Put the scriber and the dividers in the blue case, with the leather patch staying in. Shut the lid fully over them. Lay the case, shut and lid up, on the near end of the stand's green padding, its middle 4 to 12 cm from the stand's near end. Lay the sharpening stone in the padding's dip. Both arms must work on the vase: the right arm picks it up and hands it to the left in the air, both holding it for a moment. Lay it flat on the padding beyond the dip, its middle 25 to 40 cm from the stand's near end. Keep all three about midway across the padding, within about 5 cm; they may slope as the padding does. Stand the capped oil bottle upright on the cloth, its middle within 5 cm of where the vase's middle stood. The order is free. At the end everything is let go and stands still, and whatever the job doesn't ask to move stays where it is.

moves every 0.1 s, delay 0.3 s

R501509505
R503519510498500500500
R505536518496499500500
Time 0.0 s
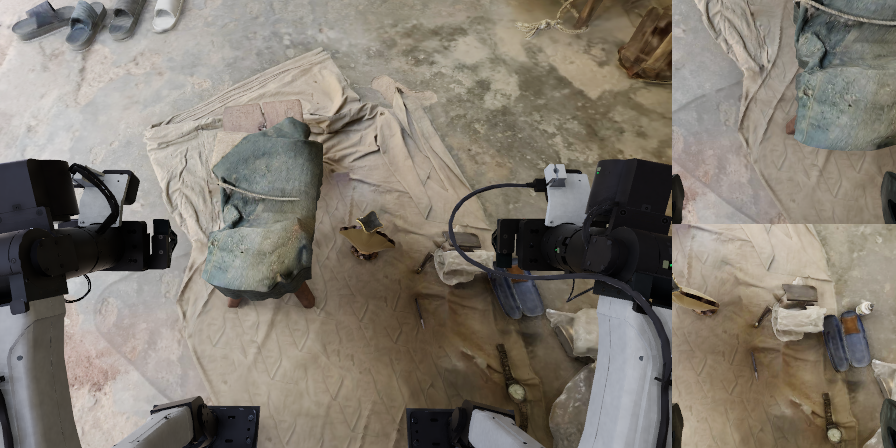C566 R574638305501588547600499500098 L426637304499588547600501500098

R507546524494499499500
R509561533492498498500
R511569539490498498500
R512573543489497497500
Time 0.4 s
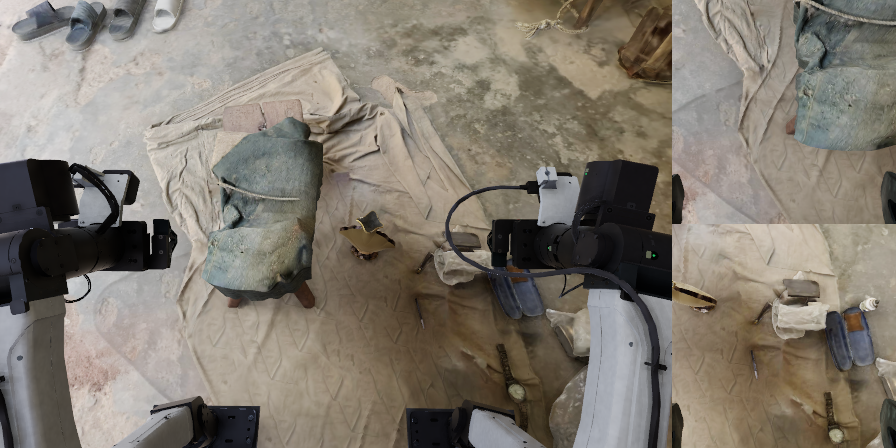C566 R574645307500590543600500500098 L426637304499588547600501500098

R512573545488497497500
R511572544488496496500
R510572543487496496500
R510571543487495496500
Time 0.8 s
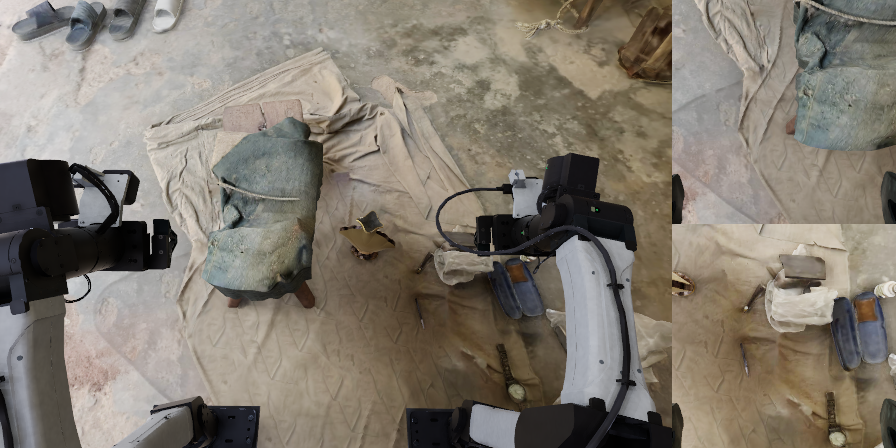C566 R578669317500596529600500501098 L426637304499588547600501500098

R510568545488496496500
R510567545489496497500
R510568542488496497500
R509570537489496497500
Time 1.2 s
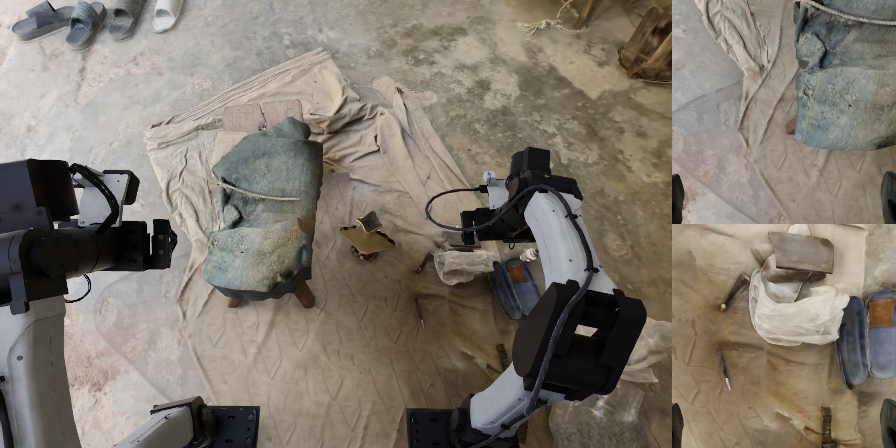C566 R581695330501599511600499504098 L426637304499588547600501500098

R508571533490497498500
R505565522493497499500
R503558516495498499500
R501544506496498499500
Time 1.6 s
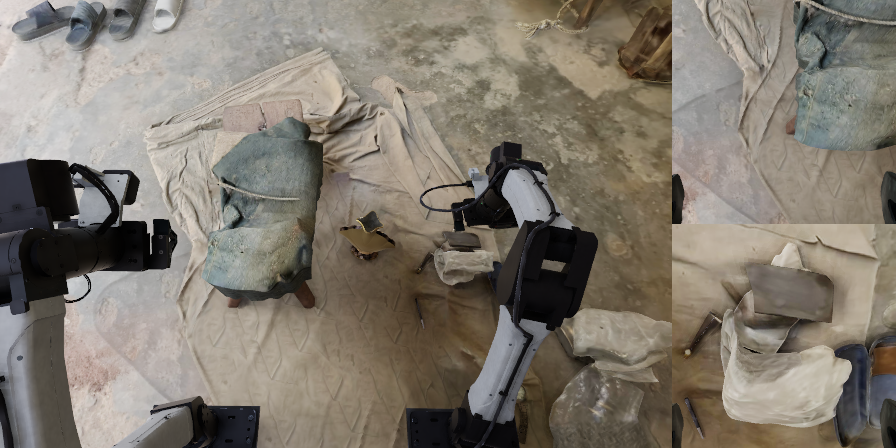C566 R586719346503600501600497507098 L426637304499588547600501500098

R500534506
R499520503
R498510501
R498504499
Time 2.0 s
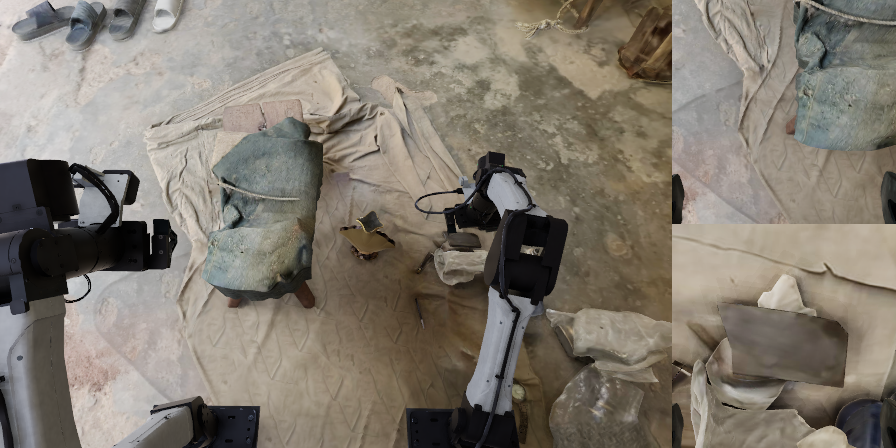C566 R588738351503600496600497508098 L426637304499588547600501500098

R498503498
R497503497
R497503497
R497504496
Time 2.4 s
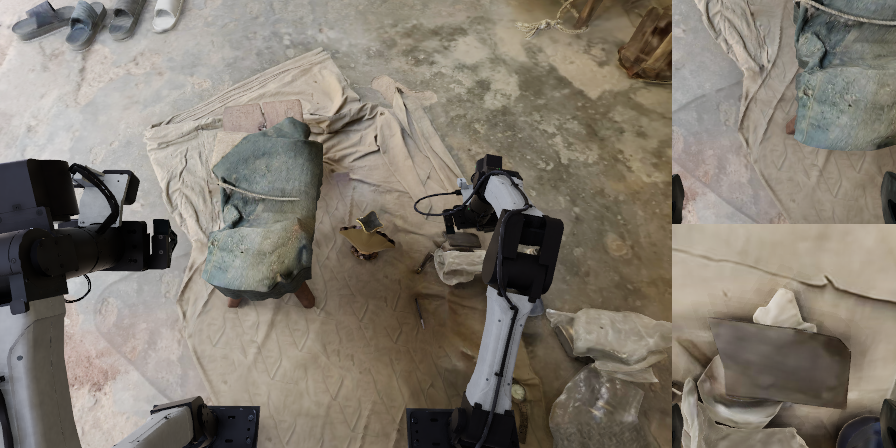C566 R588741352504600497600496508098 L426637304499588547600501500098

R497504496
R497504496
R497504495497499500500
R497504495497499500500
R497504495497499500500
R497504495497499500500
R497504495497499500500
R497504495497499501500
R497514489495499501500
R498525483493499501500
R499529482493499501500
R500531481493499501500
R501526482494500501500
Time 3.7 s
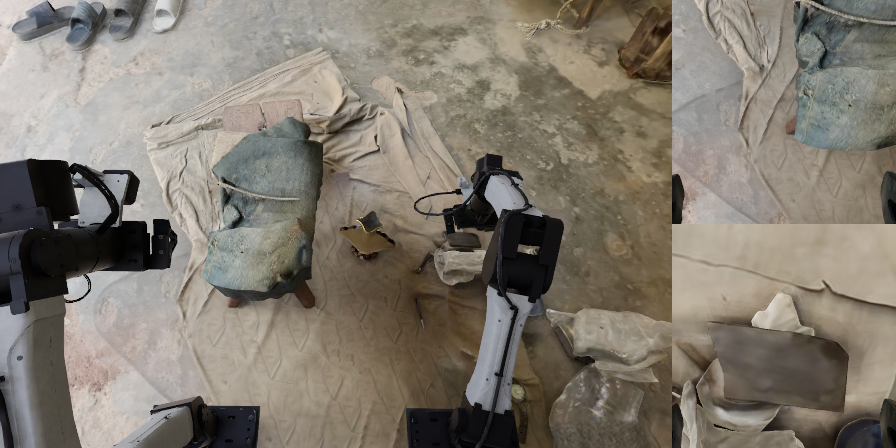C566 R588741353504600498600496508098 L426637304499588547600501500098

R502520486495500501500
R502509494498500500500
R503500501500501500500
R503499500
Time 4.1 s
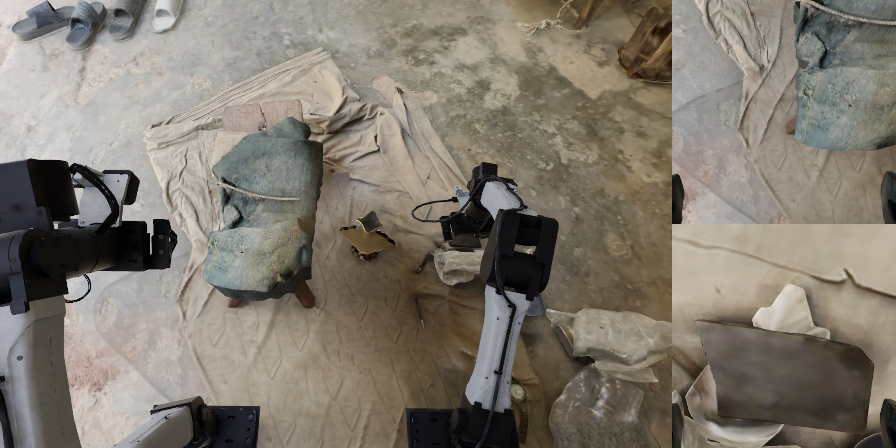C566 R588748350504600495600497509098 L426637304499588547600501500098

R503499499
R503500498
R503500498
R503500498
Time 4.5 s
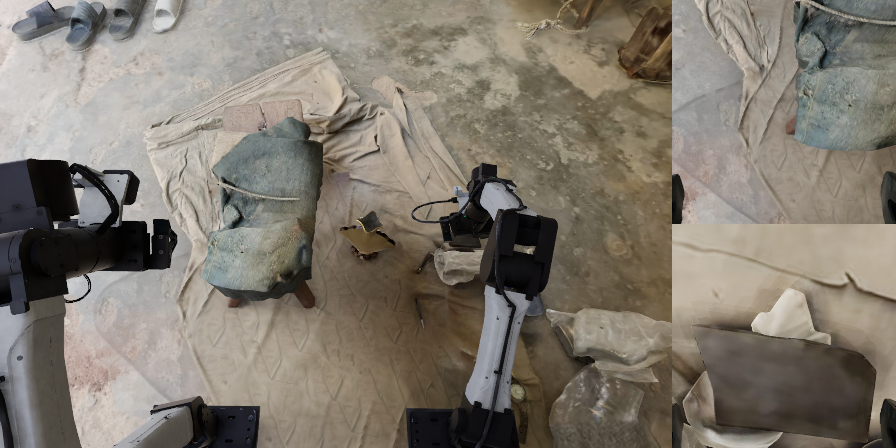C566 R588748350504600496599497509098 L426637304499588547600501500098

R503500498
R503500498
R503500498
R503500497
R503500497
R503500497
R503500497
R503500497
R504500497
R505501496
R503502495
R501502495
R500502495
R499503495
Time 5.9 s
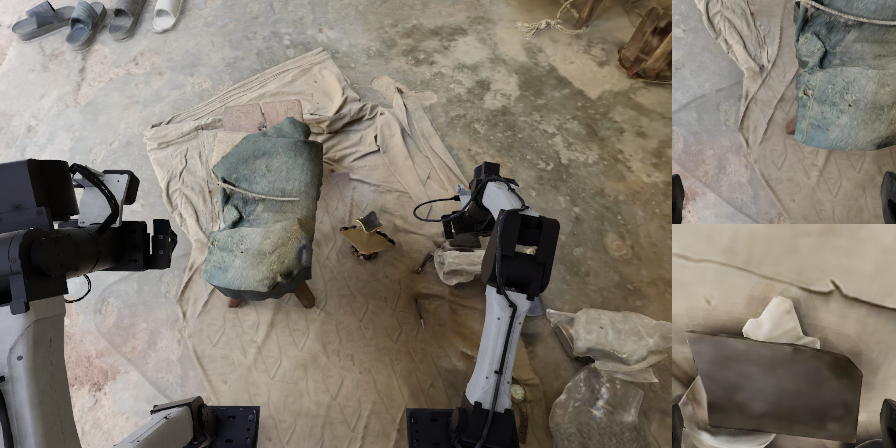C566 R589747351504600497600496508098 L426637304499588547600501500098

R499504494
R499504494
R499504494
R499504494
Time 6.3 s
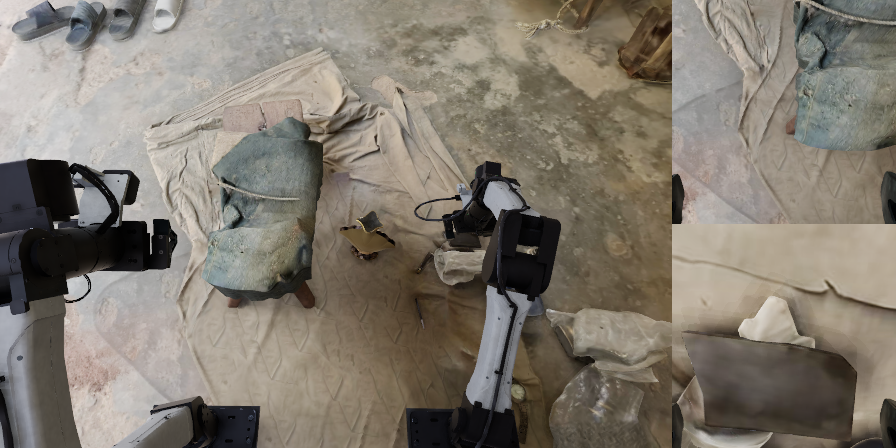C566 R590747351504600497600496508098 L426637304499588547600501500098

R499504495
R499503496
R499502497
R500500499
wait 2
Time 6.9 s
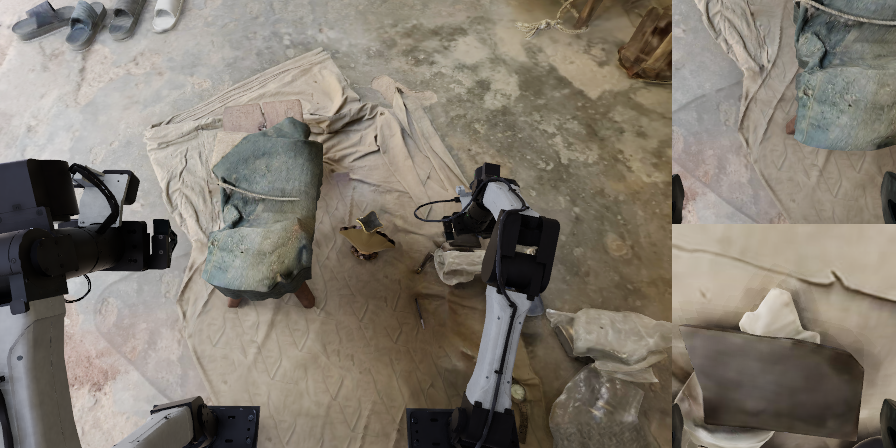C566 R589748350504600495600497508098 L426637304499588547600501500098

R499508497
R499516495
R500519496
R500520496
R500517498
R501512501
R501507502
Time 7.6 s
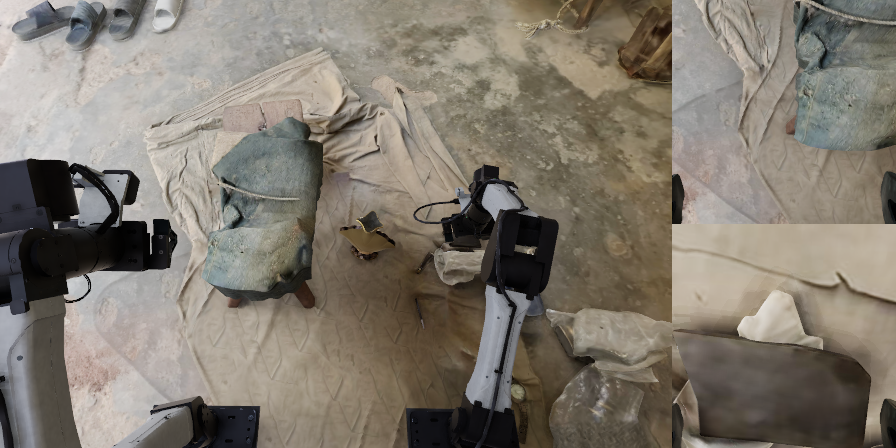C566 R589751350504600495600497508098 L426637304499588547600501500098

R501504501
R501504500
R501504500
R501504500
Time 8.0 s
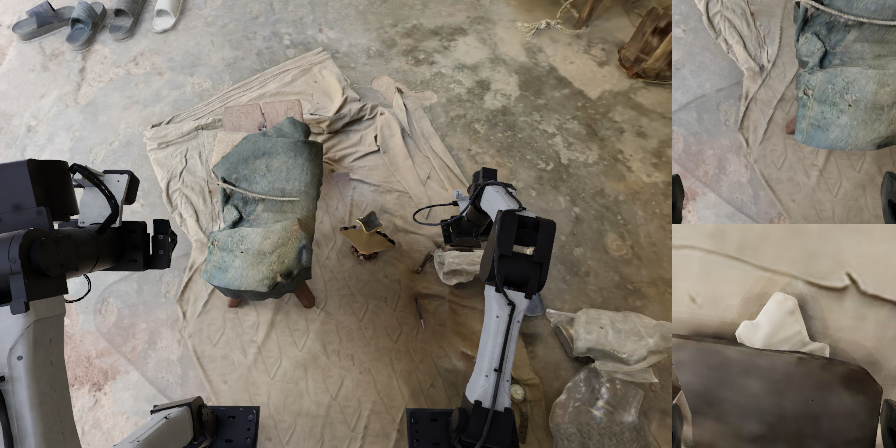C566 R589752350503600494600497509098 L426637304499588547600501500098

R501504500
R501504500
R501504500
R501504499
R500504498
R500504498
R500504497
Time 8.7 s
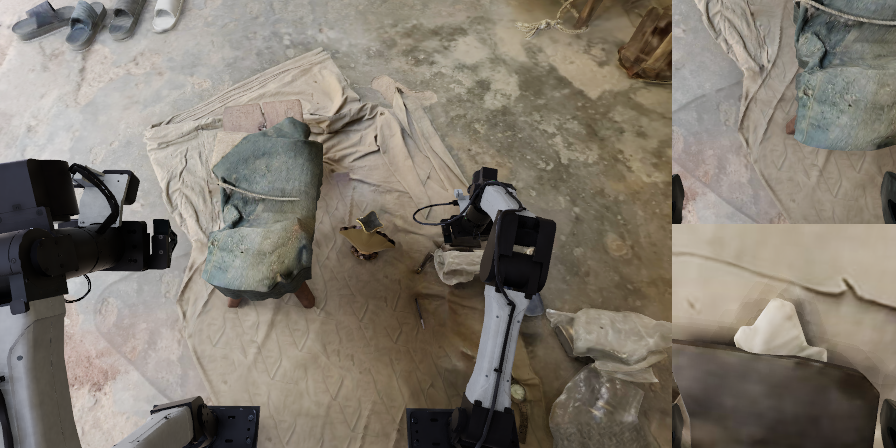C566 R589752350503600495600497509098 L426637304499588547600501500098

R500503497
R499503497
R500503497
R500503497500500500472
R500503497500500500472
R501503496499500499481
R500503495499500499481
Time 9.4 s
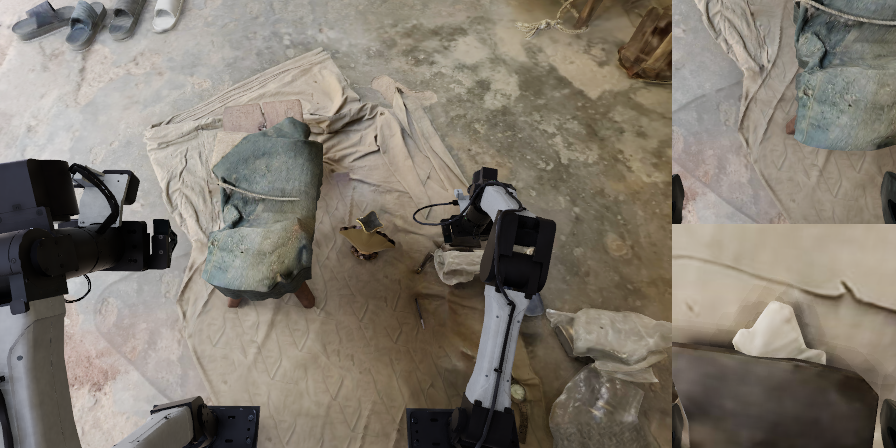C566 R589753351503600496600497509094 L426637304499588547600501500098

R500502495499500499481
R500503495
R500502495
R500502495
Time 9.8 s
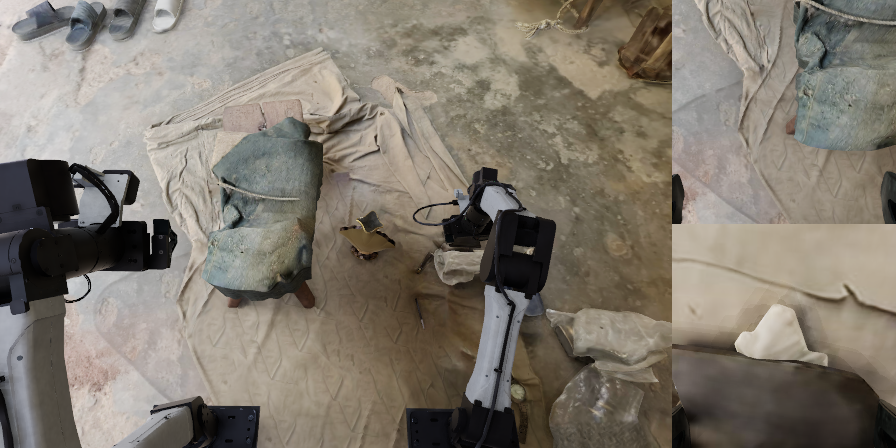C566 R589753351503600496600497509090 L426637304499588547600501500098

R500502495
R500502495
R500502495
R500502495
R500502495
R501502495
R500501495
R501501496
R501501496
R501500496
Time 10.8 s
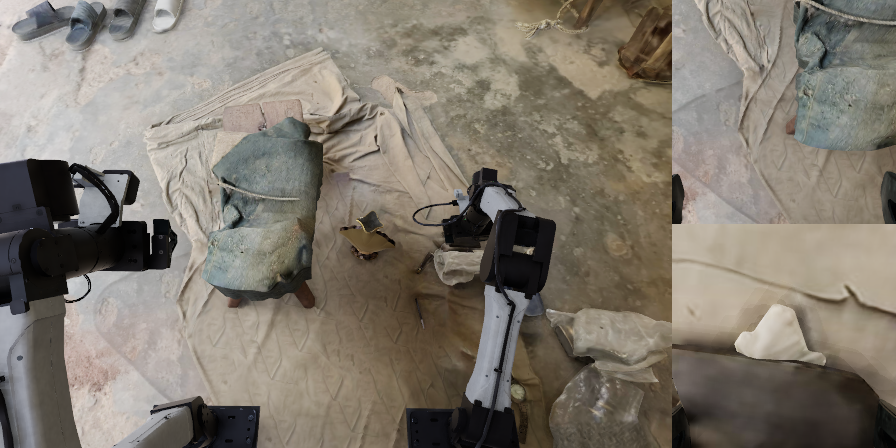C566 R589753351503600496600497509090 L426637304499588547600501500098

R501500496
R501500496
R500500496
R500500496
R501500496
R501500496
R495494495494501500490
R489488494490501501490
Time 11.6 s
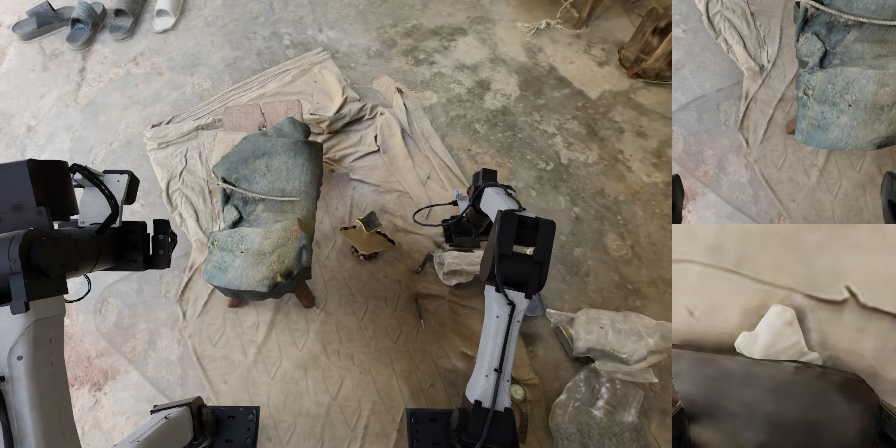C566 R589754351503600497600497509090 L426637304499588547600501500098

R488475500490501501490
R489463506492501501490
R486437511497501501490
R484418514501501500490
R473419501499501501490
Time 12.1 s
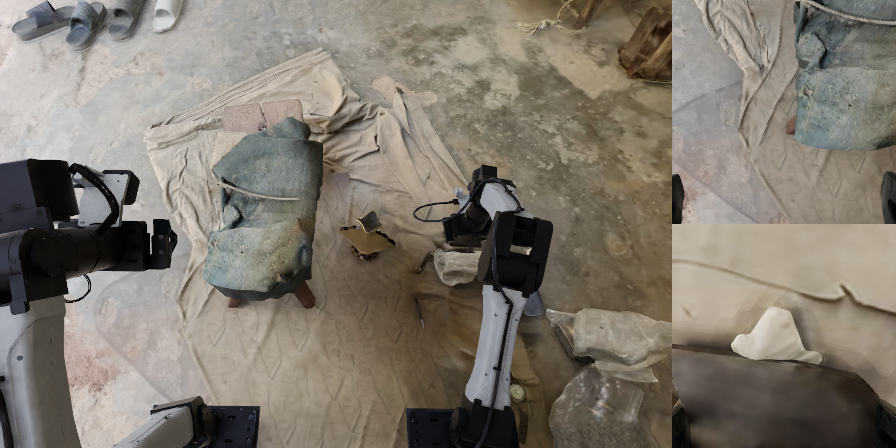C566 R589752351503600492600498508090 L426637304499588547600501500098

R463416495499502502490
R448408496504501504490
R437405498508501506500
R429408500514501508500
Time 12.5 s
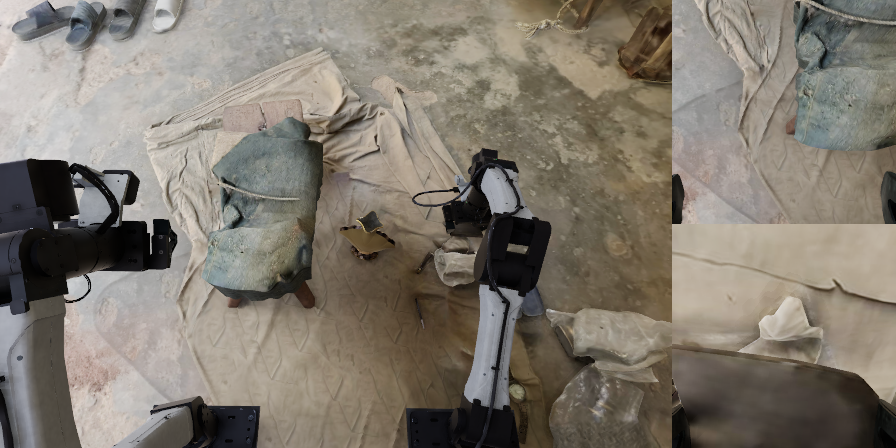C566 R586739353503599488600498507081 L426637304499588547600501500098

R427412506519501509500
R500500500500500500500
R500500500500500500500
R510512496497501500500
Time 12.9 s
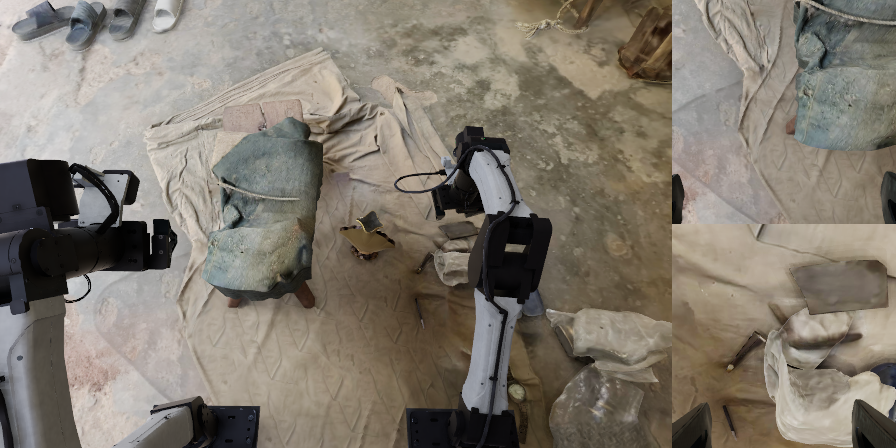C566 R569716352501600494600499509070 L426637304499588547600501500098

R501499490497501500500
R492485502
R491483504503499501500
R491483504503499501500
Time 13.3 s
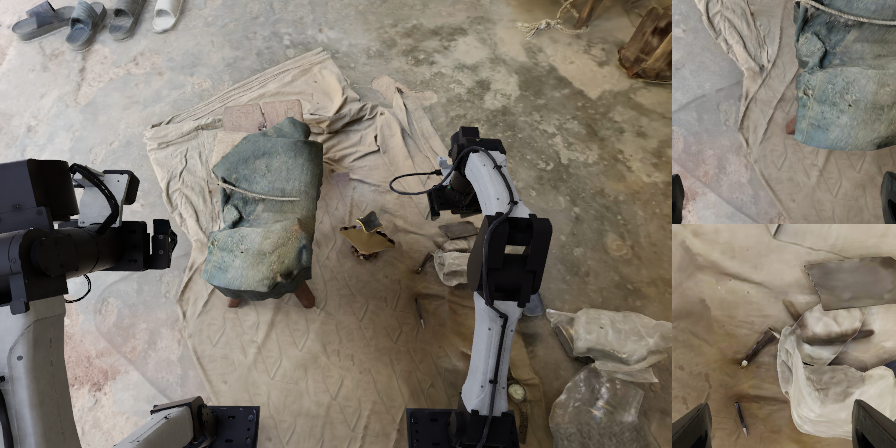C566 R569717351500600494600500508070 L426637304499588547600501500098

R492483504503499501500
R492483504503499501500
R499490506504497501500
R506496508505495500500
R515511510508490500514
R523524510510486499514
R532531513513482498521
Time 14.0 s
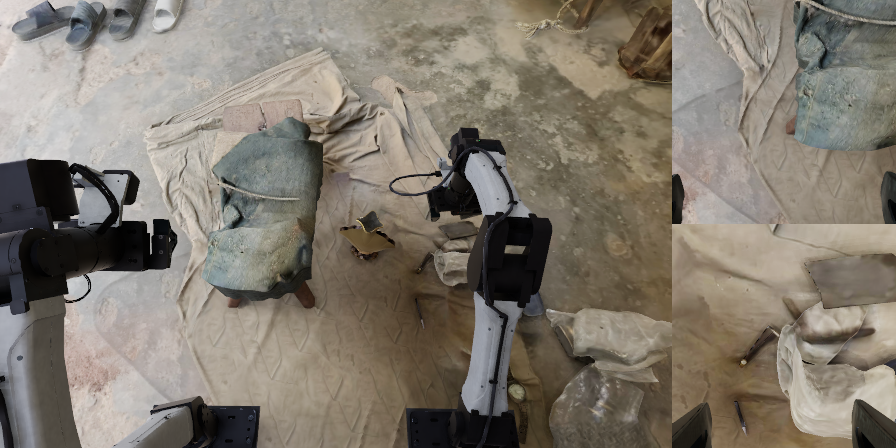C566 R569717351501600494600500509070 L426637304499588547600501500098

R537529521517479498514
R534525528518480498508
R530525530517482498500
R518524527513487499500
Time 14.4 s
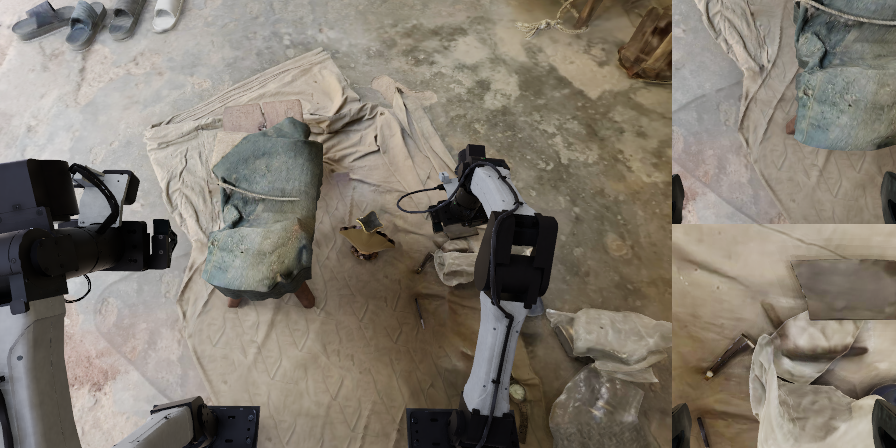C566 R576730349501600497598500520094 L426637304499588547600501500098

R508525519508491500500
R500514513505494500500
R497503511504496501500
R496494510503497501500
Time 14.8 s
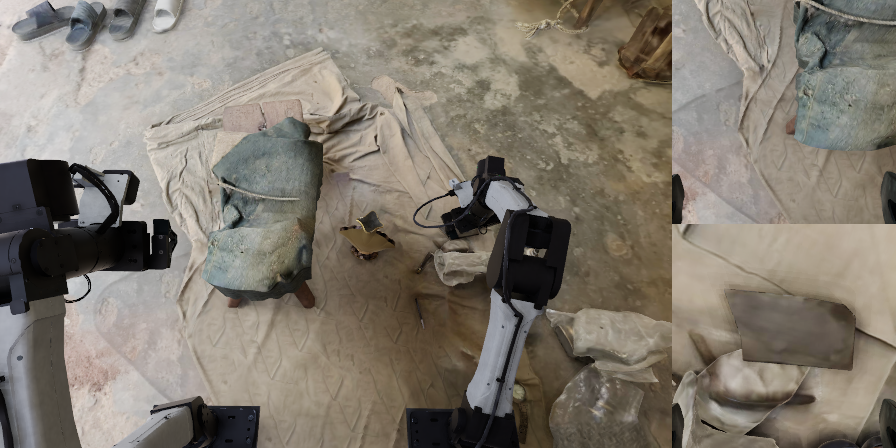C566 R587739354504600509594494532098 L426637304499588547600501500098

R495493509503498501500
R495493508503498502500
R495493508503499502500
R495493507502499502500
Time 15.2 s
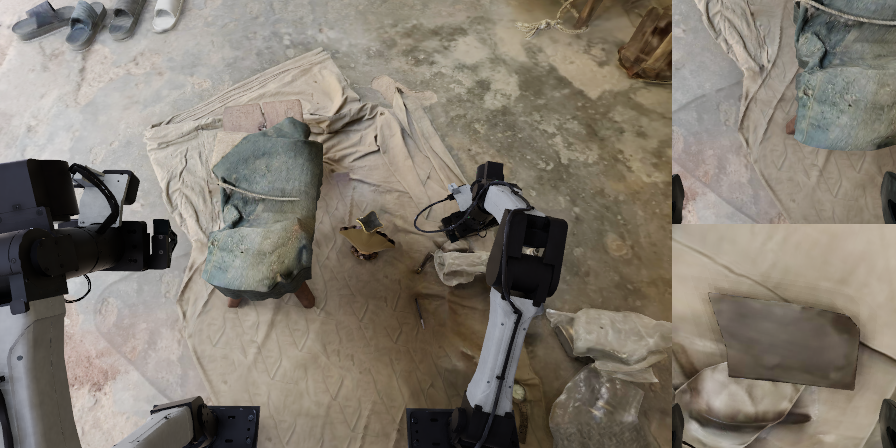C566 R588743354504599510593493535098 L426637304499588547600501500098

R494493507
R495493507
R495493507502499502500
R495493508503499502500
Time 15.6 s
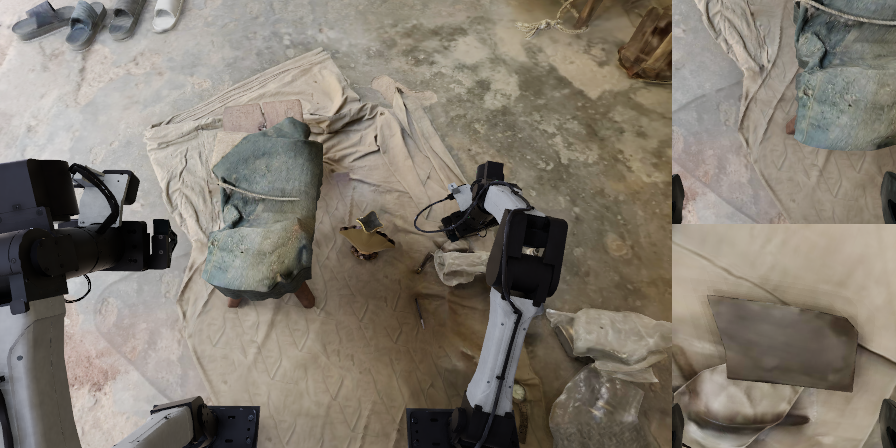C566 R588743355504599511593493535098 L426637304499588547600501500098

R495493508503499502500
R494493507502499502500
R494493507
R497503508
R502521512500499501500
R504530513
R502522510
R500506506
R500491510
R500491510
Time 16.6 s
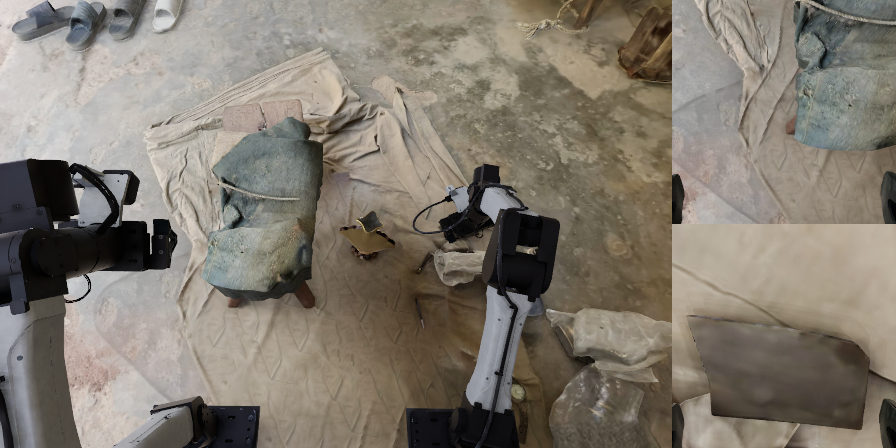C566 R589752356504600509593493536098 L426637304499588547600501500098

R500491510
R500490510
R499491510
R500491510
R500491510
R500491510
R500490510
R500491510
R500492509
R499493507
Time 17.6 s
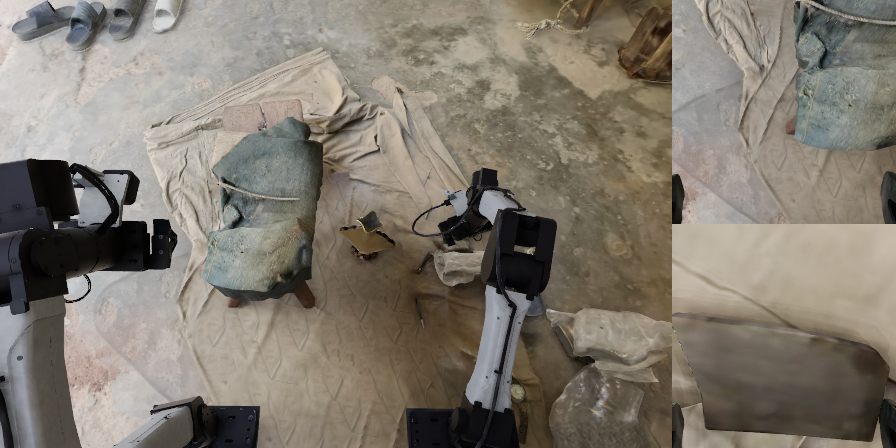C566 R589754356503600508593494536098 L426637304499588547600501500098

R499493507
R499493507
R499493507
R499493506
R498494506
R498494505
R498495504
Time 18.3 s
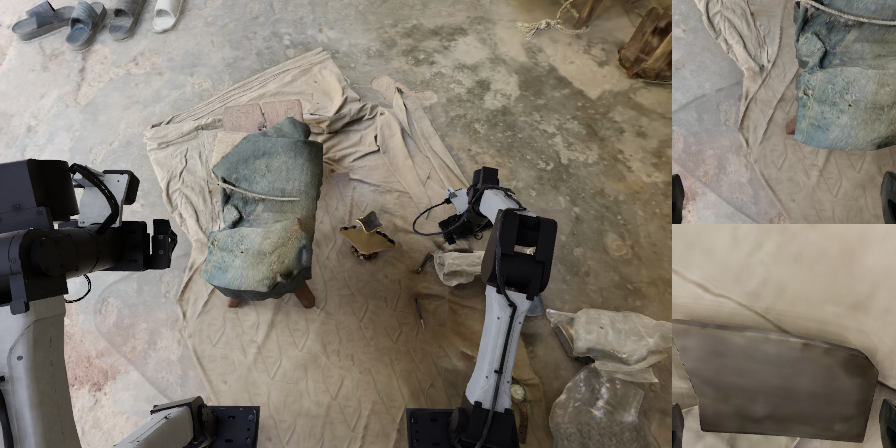C566 R589753357504599510593493536098 L426637304499588547600501500098

R498495504
R498495504
R498495504
R498495504
R498495504
R498495504
R498496503
R498497501
R498498500
R498498500
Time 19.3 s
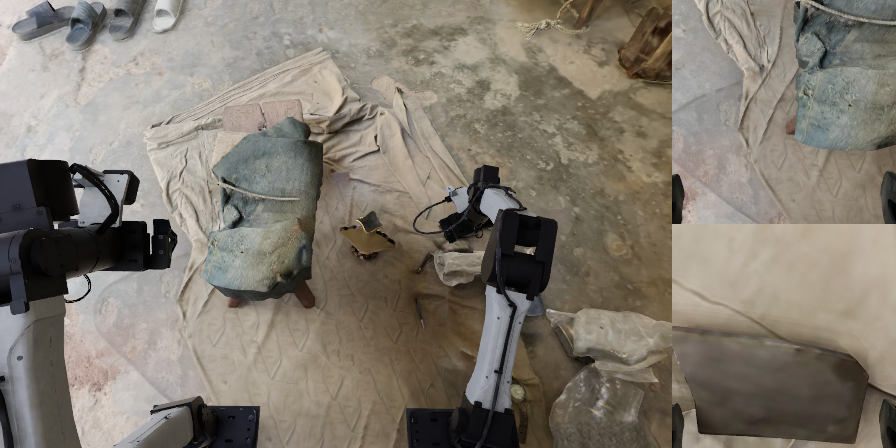C566 R589752358504599511593492536098 L426637304499588547600501500098

R498498500
R498498501
R498498501
R498498501
R498498501
R498498501
R499498501
R499498501
R499500503
R500502505
R500506505
R500512502
R498518496
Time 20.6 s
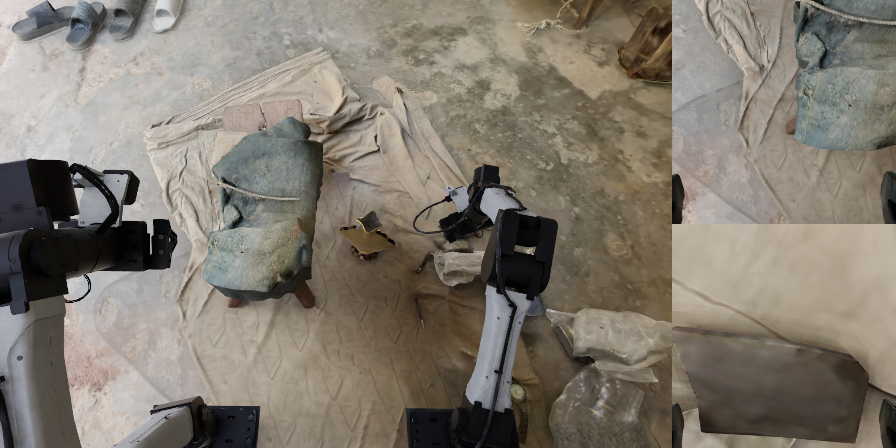C566 R589752358503599511593493536098 L426637304499588547600501500098

R498520494
R498517494497501501500
R498513494
R499510496
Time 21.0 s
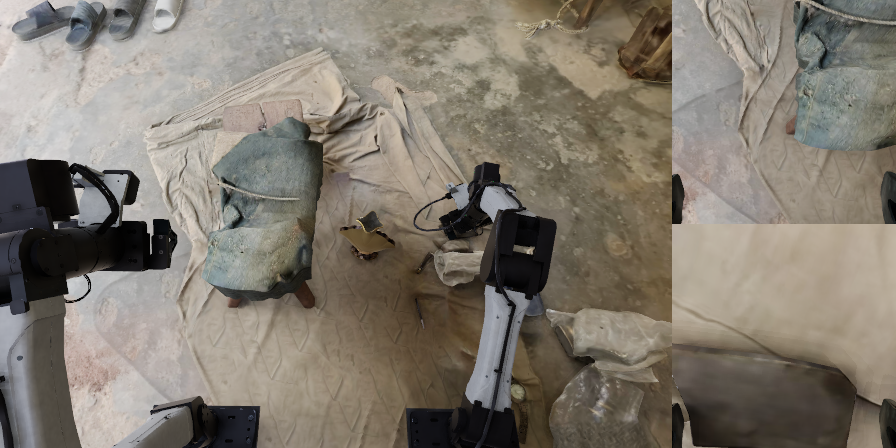C566 R590752360504599512593492536098 L426637304499588547600501500098

R499508496
R499508496
R498508496
R498508496
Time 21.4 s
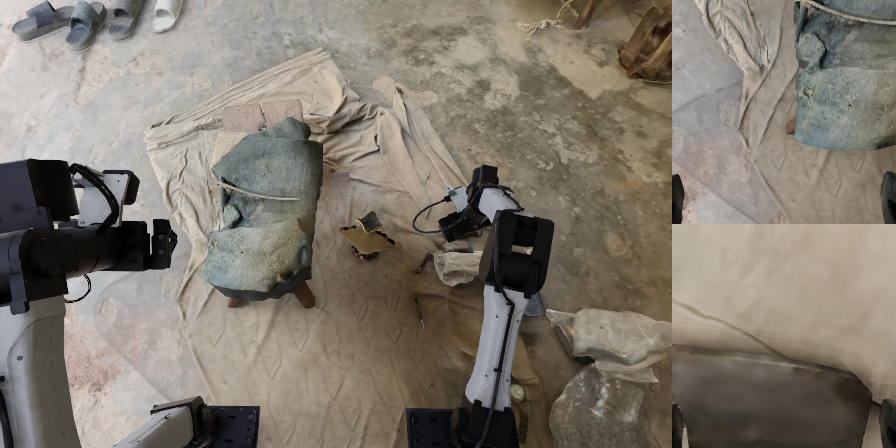C566 R589754359503599510593493536098 L426637304499588547600501500098

R498508496
R499508495
R499508495
R498508495
R498508495
R498508494
R499508494
R499508494
R498508494
R498508494
R498508494
R498508494
R498508494
R499508494
R499507495
R499504497
R500503497
R500503497
R500503497499500500467
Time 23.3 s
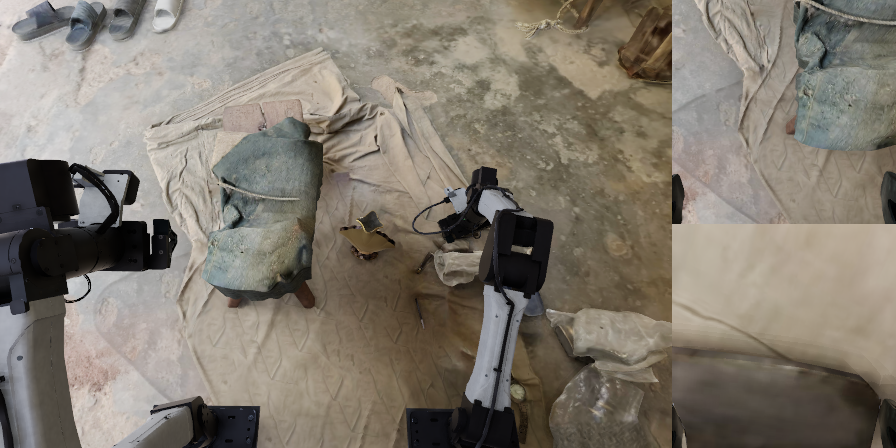C566 R589756359503599511593493536098 L426637304499588547600501500098

R499503497499500500467
R499503497499500500476
R500502497499500500476
R500502497499500500476
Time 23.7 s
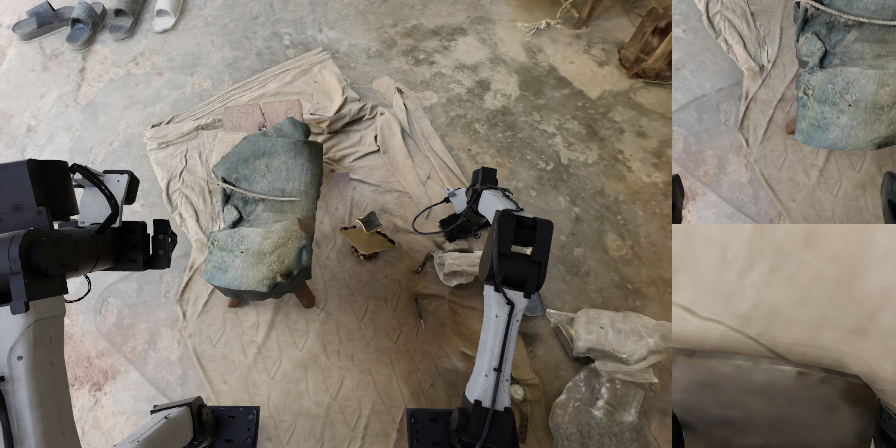C566 R589756359503599511593493536090 L426637304499588547600501500098

R500503497
R499503497
R499503497
R500503497
R500503496
R500503496
R499503496
R499503496
R499503496
R500503496
R500503496
R500503496
R499502496
R494494497495500501490
R489485498491501501490
R490471504491501501490
R490458510494501500490
R491437513498501498490
R492422513501501497490
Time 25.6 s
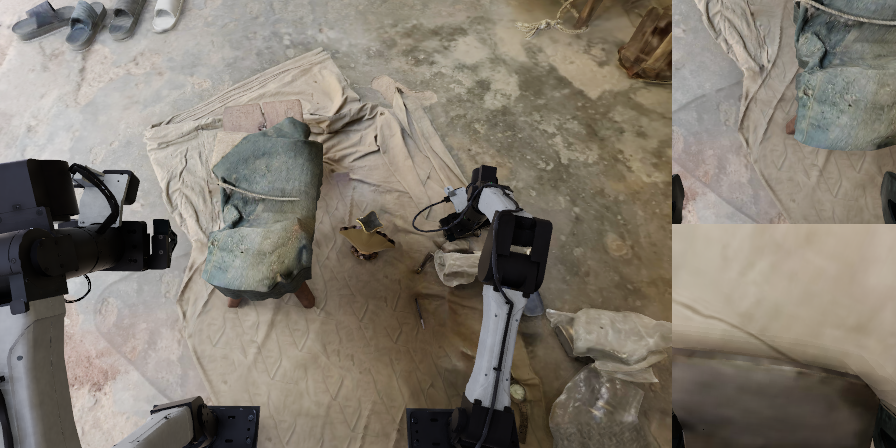C566 R589755359502600507594495535090 L426637304499588547600501500098

R483424500500502496490
R474422493500502495490
R455414493504502499490
R440411493507502503490
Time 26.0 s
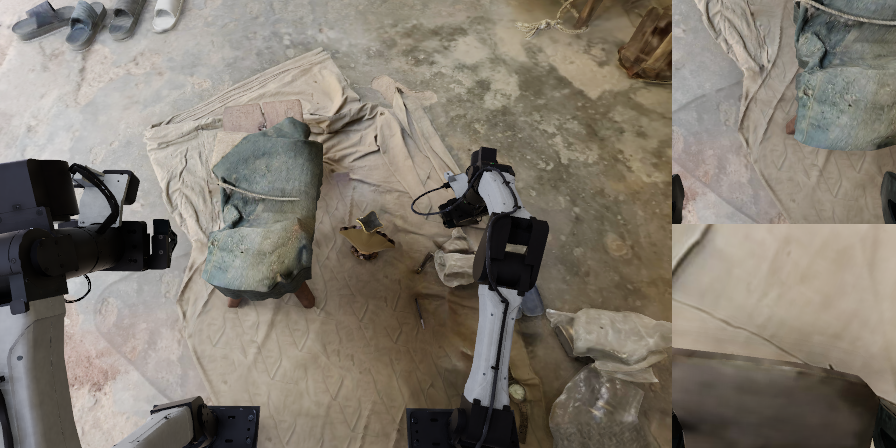C566 R586743363501600504594497534090 L426637304499588547600501500098

R433411498513503505490
R431411503517504507490
R432413501519505507490
R434415498519506508490
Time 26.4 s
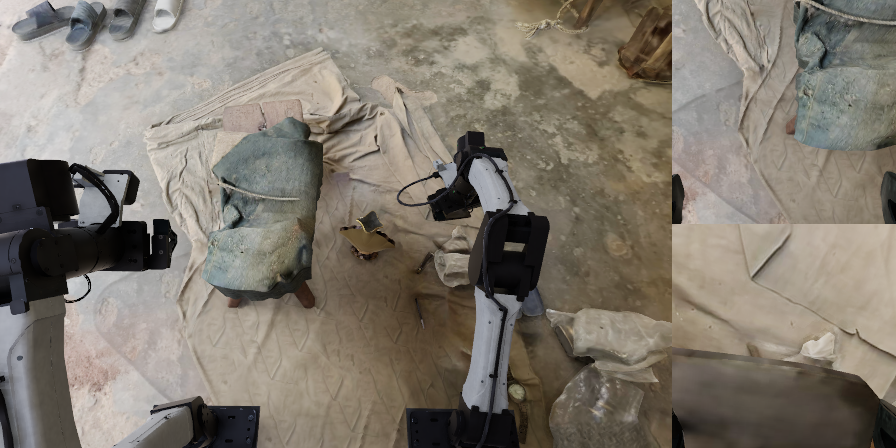C566 R572724359502600504594497534090 L426637304499588547600501500098

R433418492518506509490
R432420490518507510490
R434422490519508509490
R437423490520509507490
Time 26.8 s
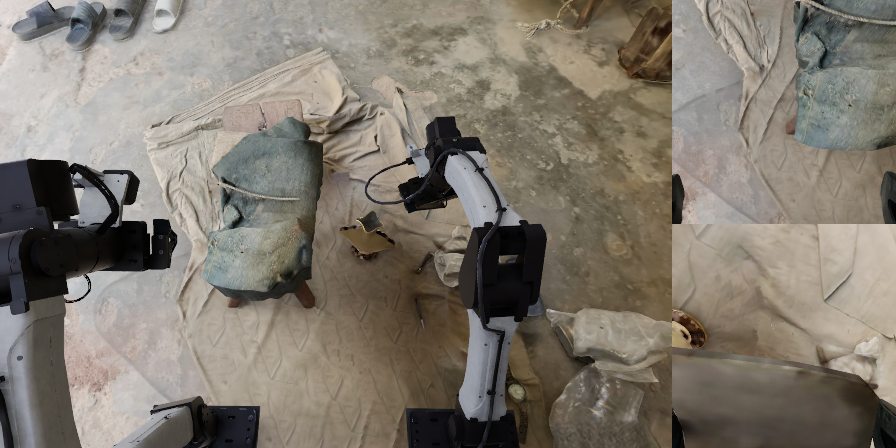C566 R550704356496599516595499532090 L426637304499588547600501500098

R434419493522509509490
R432413495524510510490
R430417494523510511490
R429418494523510512490
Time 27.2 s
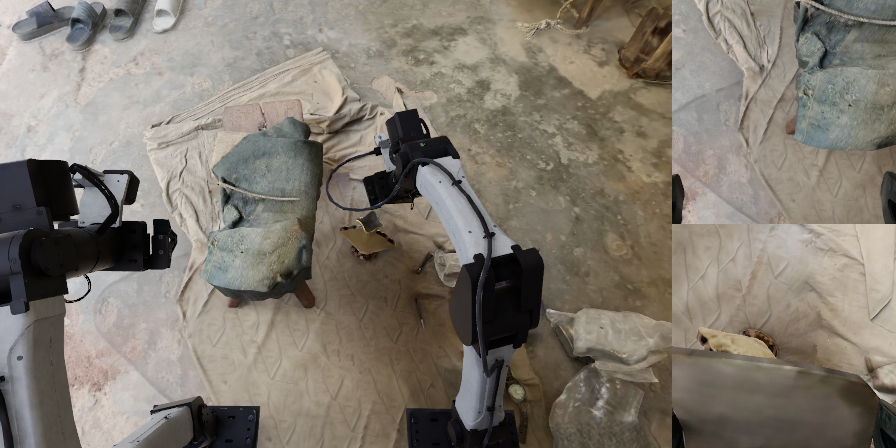C566 R527686351489595528596502529090 L426637304499588547600501500098

R428438490518510509490
R429457486513510506490
R425469493514510508490
R421482502515510510490
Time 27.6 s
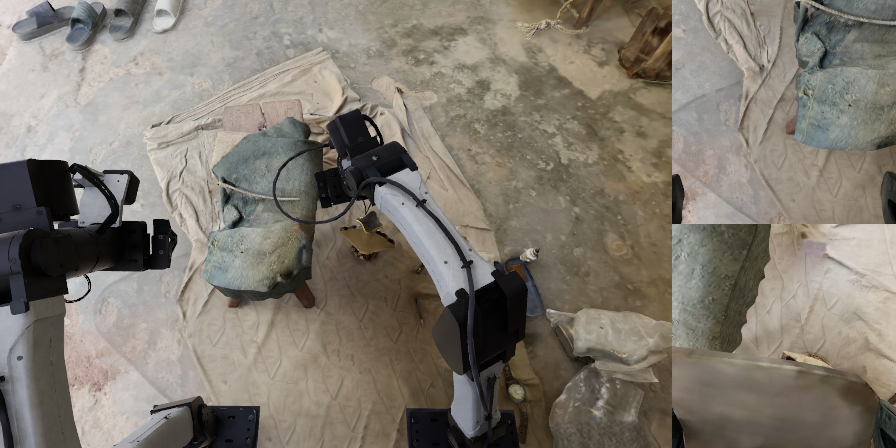C566 R502671346483590541596506527090 L426637304499588547600501500098

R429503507513508508490
R436512511513507508490
R456523512510506505490
R470530512508506502490
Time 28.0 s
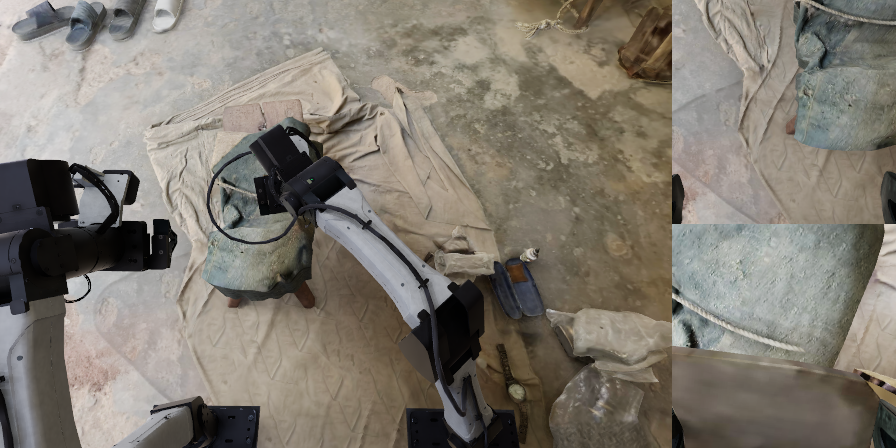C566 R475667341478584549596510525090 L426637304499588547600501500098

R486519511507504497490
R497512507506501491490
R499507506505500490490
R499505505505500489490
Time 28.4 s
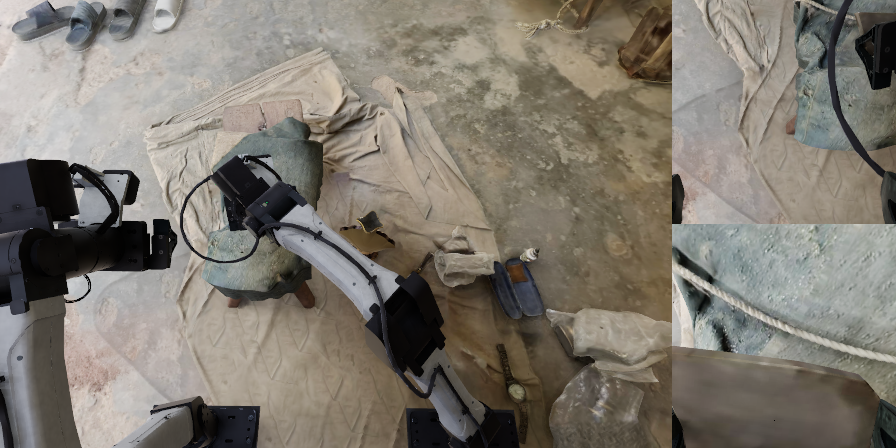C566 R461682340480584550597509524090 L426637304499588547600501500098

R499509505504500489490
R499512504504500489490
R498502504505500495490
R496493505507500500490
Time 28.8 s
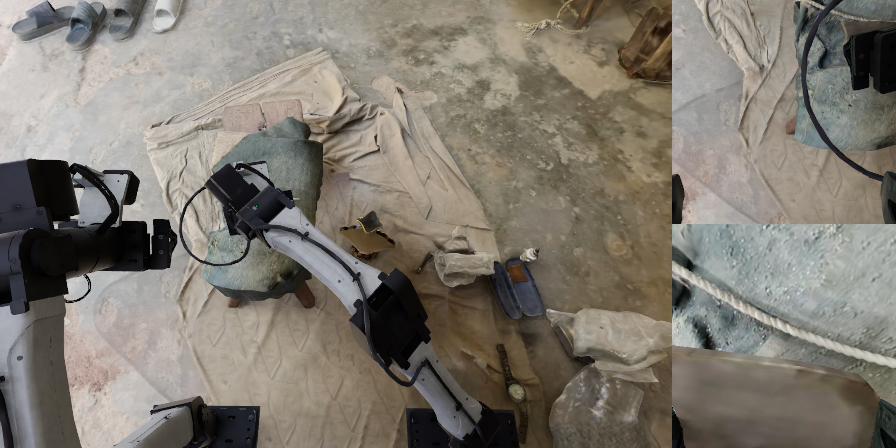C566 R460688341486585550597502524090 L426637304499588547600501500098

R498495504506500501490
R499496502504500500490
R501503502501500500490
R503511504498501500490
